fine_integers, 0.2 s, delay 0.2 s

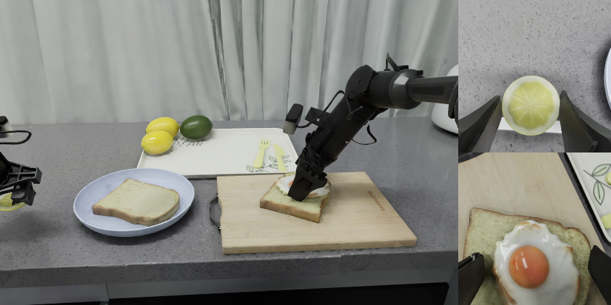R 378 -137 54, 21 42 -88, 92 -40 3, 98. L 340 379 62, 53 -1 -85, -1 -100 0, 57. Camera -273 59 426, 90 -8 -43, -9 -100 0
37803,-13679,5394,-23633,-15559,-6157,9839,34049,37899,6238,30152,-171,8698,5664

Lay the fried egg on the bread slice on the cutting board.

37285,-12849,5388,-23235,-15185,-6007,9880,34034,37877,6243,30163,-189,8710,5520
